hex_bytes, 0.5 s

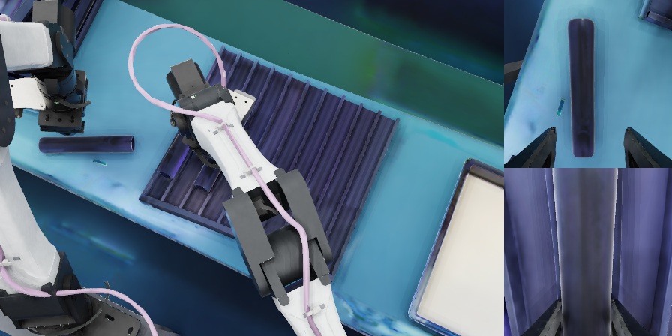R -55 912 361, 9 98 17, 90 0 -44, 31. L -321 841 386, -19 98 2, -1 -2 100, 46. Camera 959, 0 94 33, 100 0 0

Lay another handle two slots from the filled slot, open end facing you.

7F87F8806800800800C5E8078107FE7F88087FB7D4
